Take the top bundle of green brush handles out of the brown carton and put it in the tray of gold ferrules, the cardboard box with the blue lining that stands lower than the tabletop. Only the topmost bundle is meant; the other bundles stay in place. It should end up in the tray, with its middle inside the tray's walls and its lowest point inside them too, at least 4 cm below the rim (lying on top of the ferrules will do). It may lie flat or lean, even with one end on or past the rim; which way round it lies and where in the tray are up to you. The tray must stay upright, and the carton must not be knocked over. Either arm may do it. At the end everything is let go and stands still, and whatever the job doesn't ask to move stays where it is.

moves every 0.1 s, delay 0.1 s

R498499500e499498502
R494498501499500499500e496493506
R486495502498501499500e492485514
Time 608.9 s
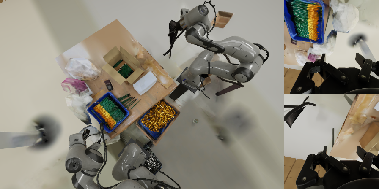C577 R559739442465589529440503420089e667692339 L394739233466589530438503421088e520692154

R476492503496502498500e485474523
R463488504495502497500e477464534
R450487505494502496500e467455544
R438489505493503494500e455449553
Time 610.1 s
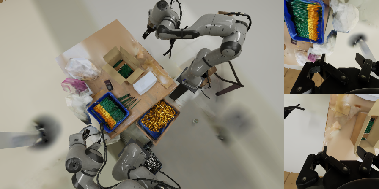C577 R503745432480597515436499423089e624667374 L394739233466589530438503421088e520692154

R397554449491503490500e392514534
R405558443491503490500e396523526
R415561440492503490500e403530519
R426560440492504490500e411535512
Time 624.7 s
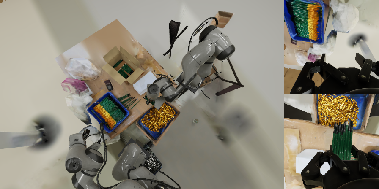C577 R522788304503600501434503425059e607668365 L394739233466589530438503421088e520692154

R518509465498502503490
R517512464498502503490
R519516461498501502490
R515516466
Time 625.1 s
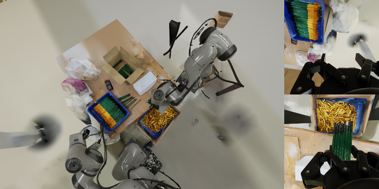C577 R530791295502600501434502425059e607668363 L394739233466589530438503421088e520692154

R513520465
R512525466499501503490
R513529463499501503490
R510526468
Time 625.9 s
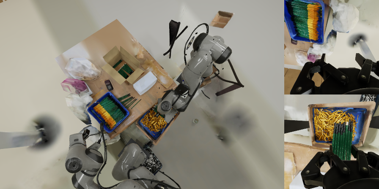C577 R541805281502600502434502425059e598672357 L394739233466589530438503421088e520692154

R505536472
R503539473
R502544473
R499538475
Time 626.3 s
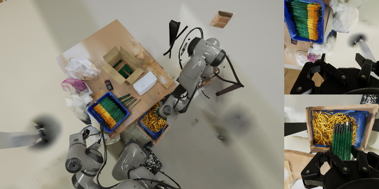C577 R546816276501600502434502425059e591675353 L394739233466589530438503421088e520692154

R498541476
R496544478
R496548479
R496542481
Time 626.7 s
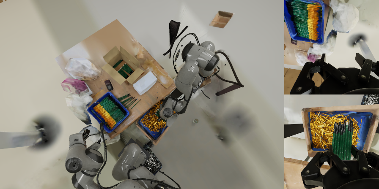C577 R547827274502600502434502425059e583681348 L394739233466589530438503421088e520692154

R495545482
R494546483
R493550484
R494544485
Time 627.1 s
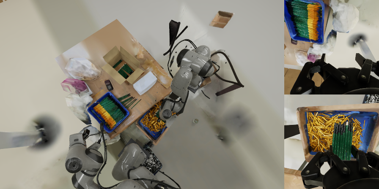C577 R548839273502600502434503425059e577688342 L394739233466589530438503421088e520692154

R494546486
R494548486
R493552486498500502490
R494545487
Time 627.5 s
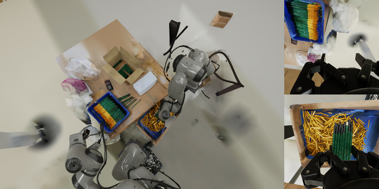C577 R547851273502600502434503425059e572695336 L394739233466589530438503421088e520692154

R495547487
R494549487498500503490
R494550487498500503490
R495546488498499503490
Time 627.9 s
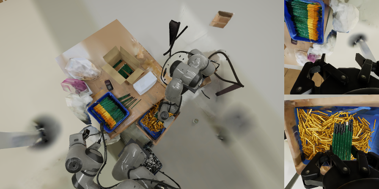C577 R547863272502600502433503425059e569704331 L394739233466589530438503421088e520692154

R496542488498499502490
R496535488498499502490
R495530489498500502490
R495525489498500503490
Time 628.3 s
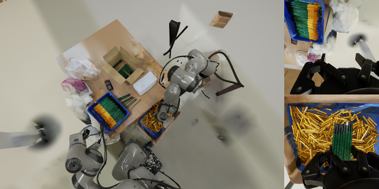C577 R547873272503600502434503425059e567712326 L394739233466589530438503421088e520692154

R495522490498500503490
R496519490498499503490
R497518491498499503490
R497517491498499502490
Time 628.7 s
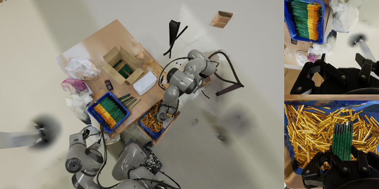C577 R547877271502600502434503425059e566715324 L394739233466589530438503421088e520692154

R497517492498500502490
R497515492498500502490
R497513492498500502490
R498510492498499503490
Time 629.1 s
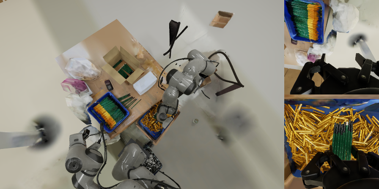C577 R547879271503600502433503425059e566718323 L394739233466589530438503421088e520692154

R498508492498499503490
R498507492498499503490
R498507493498499502490
R499506494
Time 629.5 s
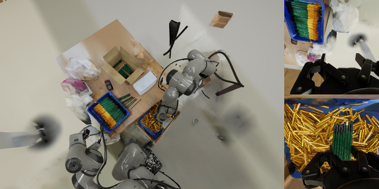C577 R546880270501600501434502425059e566719322 L394739233466589530438503421088e520692154

R499505496
R499503498
hold
hold
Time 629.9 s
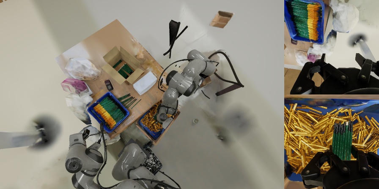C577 R546882269500600500434500425059e566720322 L394739233466589530438503421088e520692154

hold
hold
R501498501
R501498501
R501498501
R501498501
R501498501
R501498501
R501498501
R501498501
R501498501
R501498501
R501498501
R501498501
R501499501
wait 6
R500503500
R500506500
R500508500
R500511500
R499514500
R499515499
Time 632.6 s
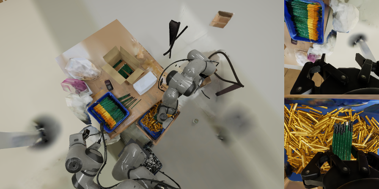C577 R547882270501600500434501425059e566720322 L394739233466589530438503421088e520692154

R499517499
R497519497
R496519496
R495520495
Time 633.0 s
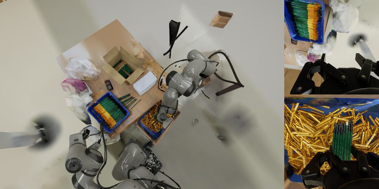C577 R548884271501600501434502425059e566721321 L394739233466589530438503421088e520692154

R494521494
R494520494
R494521494
R494524494
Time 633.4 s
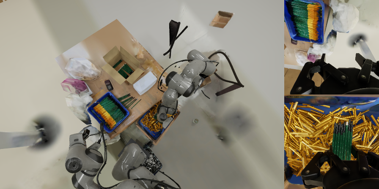C577 R548885271501600501434502425059e566723321 L394739233466589530438503421088e520692154

R500500500500500500490
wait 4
R500501500500500500530
R500501500500500500530
R500501500500500500530
R500501500500500500523
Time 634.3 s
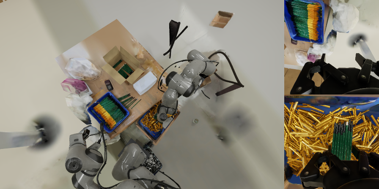C577 R548885271501600501434502425075e566722321 L394739233466589530438503421088e520692154

R500488500500500500513
R500476500
R500454500
R501436501
